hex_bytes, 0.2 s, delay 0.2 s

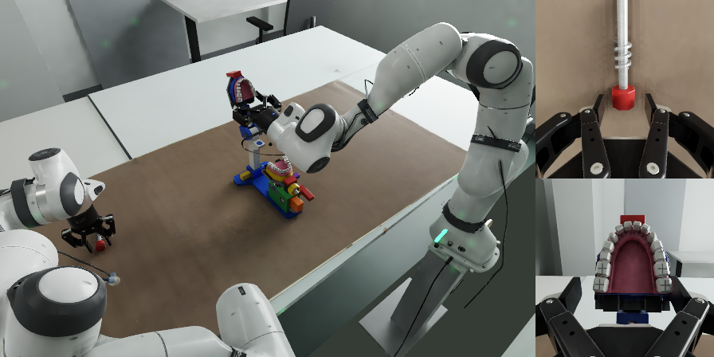R -74 543 906, -62 -13 78, 78 -1 62, 87. L -507 846 564, 5 100 -8, 90 -1 44, 52. Camera 868, 0 70 71, 100 0 0

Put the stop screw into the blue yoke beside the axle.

81A8EB71F7FC7E37F40008007FC809800800800681
